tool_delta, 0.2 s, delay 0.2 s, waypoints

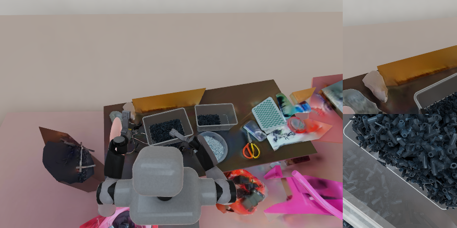R 56 1273 467, -31 92 24, 61 -1 80, 6. L -247 1092 568, 10 57 82, 99 2 -13, 70. Camera 1284, 0 87 50, 100 0 0

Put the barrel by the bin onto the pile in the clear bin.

R502493468501501500496
